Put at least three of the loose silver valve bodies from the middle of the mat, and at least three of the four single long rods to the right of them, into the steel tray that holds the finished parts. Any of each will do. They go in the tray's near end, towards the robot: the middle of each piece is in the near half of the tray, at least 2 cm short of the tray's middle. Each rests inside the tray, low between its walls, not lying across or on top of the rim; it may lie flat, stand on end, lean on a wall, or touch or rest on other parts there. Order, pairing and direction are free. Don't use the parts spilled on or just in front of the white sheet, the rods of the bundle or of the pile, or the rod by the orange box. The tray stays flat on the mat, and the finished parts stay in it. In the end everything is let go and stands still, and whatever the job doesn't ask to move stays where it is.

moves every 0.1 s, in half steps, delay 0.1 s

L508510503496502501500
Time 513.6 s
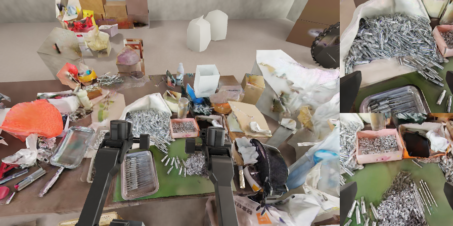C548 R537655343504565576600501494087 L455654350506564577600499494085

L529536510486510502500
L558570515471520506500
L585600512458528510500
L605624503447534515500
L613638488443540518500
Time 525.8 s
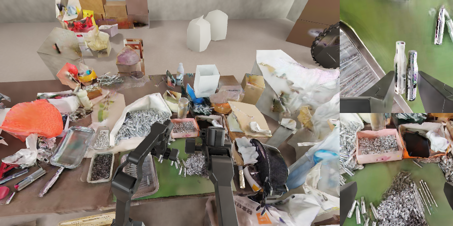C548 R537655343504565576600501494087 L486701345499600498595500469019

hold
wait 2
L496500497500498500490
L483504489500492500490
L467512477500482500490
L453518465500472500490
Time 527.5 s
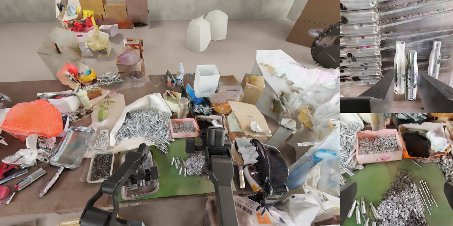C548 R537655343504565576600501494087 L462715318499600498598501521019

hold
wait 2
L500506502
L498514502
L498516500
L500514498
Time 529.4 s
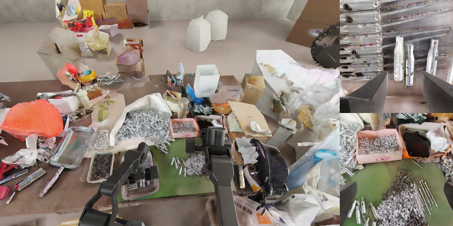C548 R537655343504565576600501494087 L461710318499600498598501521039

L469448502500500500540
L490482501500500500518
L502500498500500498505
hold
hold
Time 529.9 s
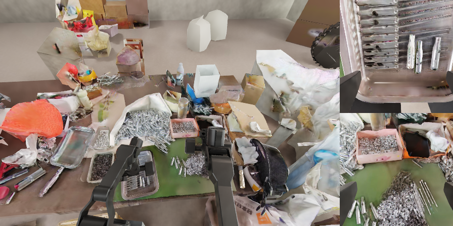C548 R537655343504565576600501494087 L456702318500600498598501521085

hold
L493498505
L476492513502494500500
L452482523504486501500
L425472531508480501500
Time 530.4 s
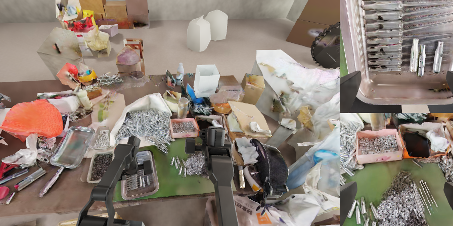C548 R537655343504565576600501494087 L453700320500600499597500524085

L404466532510476501500
L385462526510474501500
L372460516510472503500
L366458503509470505500
L370458489509472505500
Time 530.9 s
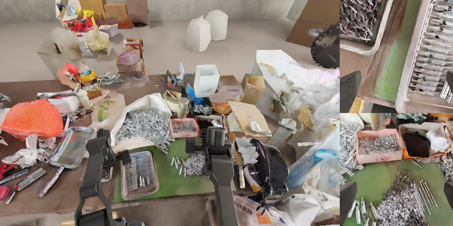C548 R537655343504565576600501494087 L426692326498600507589499545085

L380462476509474507500
L399468469507478507500
L423476473503484505500
L454486481502490502500
L483496493
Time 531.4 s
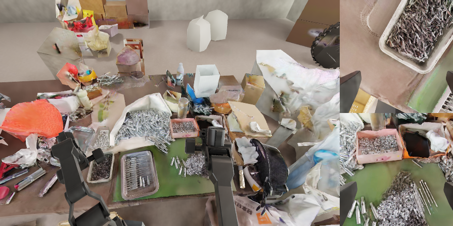C548 R537655343504565576600501494087 L401684320491599512579500562085

hold
hold
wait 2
R504504503498500498500
R512518512491498495500
R525538522479496489500
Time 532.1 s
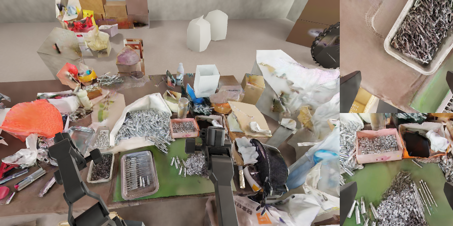C548 R538656344504566575600500495087 L400684320490599512578500562085

R538558530468492485500
R548578533460490484500
R556592532454486483500
R563602527450484485500
R566610520447480488500
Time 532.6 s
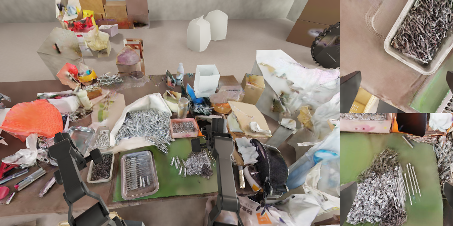C548 R549674351508585551599488506087 L400684320490599512578500562085

R569616510448478494500
R566614502450478499500
R558608492453478503500
R550598487461480506500
R541582484467484507500
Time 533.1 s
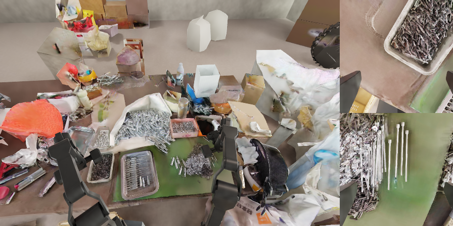C548 R564701352503599512595493529087 L400684320490599512578500562085

R529562484475488506500
R516536490485492504500
R507514495496496501500
hold
hold
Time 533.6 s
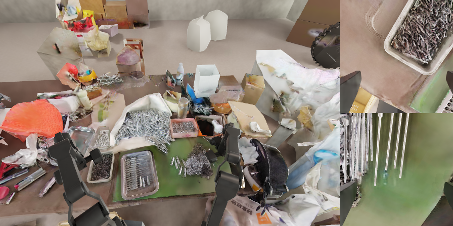C548 R570712349499600498593502536087 L400684320490599512578500562085

hold
hold
R502504500500502500460
R502508498500504500460
R500510498500504500460
R500508498500504500461
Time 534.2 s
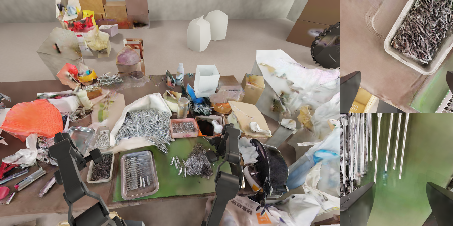C548 R570713349499600498593502536040 L400684320490599512578500562085

R500508498500504500483
R500508500500504500494
R500510500500504500507
R500508498
R500508498500504500500
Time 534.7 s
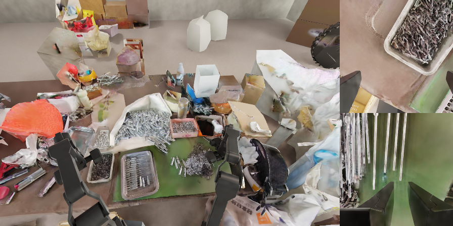C548 R570715349499600498594501533013 L400684320490599512578500562085

R502508498
R502510500500504500500
R502506500
R500508498
R500510498
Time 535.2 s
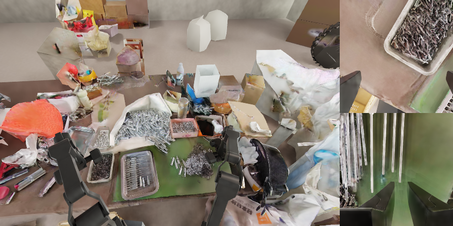C548 R570717349499600498595501530012 L400684320490599512578500562085

R500508500
R500510500
R500508500
R498510500
R500508500
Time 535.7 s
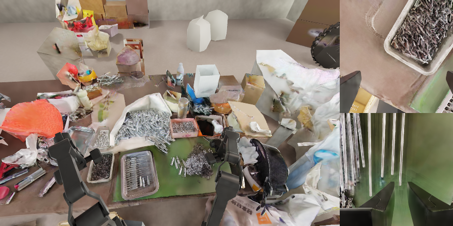C548 R570719348499600498595501530012 L400684320490599512578500562085

R500508500
R500508498
R500510500
R498508500
R498508500
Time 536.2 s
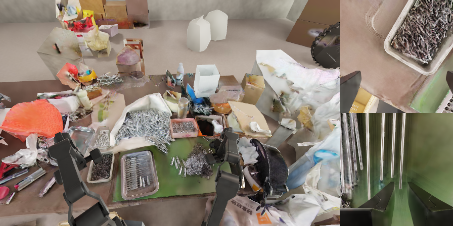C548 R570721348499600498595501530012 L400684320490599512578500562085

R498508500
R500506500
R500500500
hold
hold
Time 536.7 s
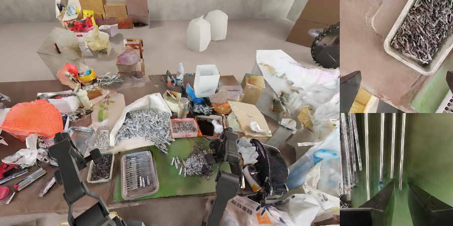C548 R570721348499600498595501530012 L400684320490599512578500562085

hold
hold
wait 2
R500502500500500500487
R500500500500500500487
hold
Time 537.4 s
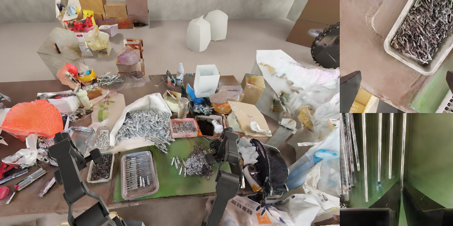C548 R571721349500600498595501530001 L400684320490599512578500562085

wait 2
R500486500
R500470500
R484442496502502500499
R471420492502504498499
R450410485502506498499
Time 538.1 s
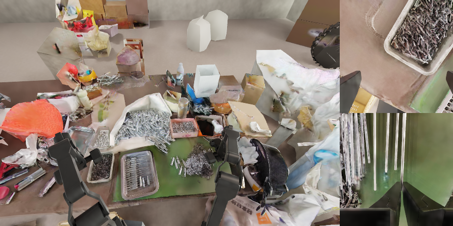C548 R569714348499600498596501529001 L400684320490599512578500562085

R438410479500506500499
R460446486
R488480496
hold
hold
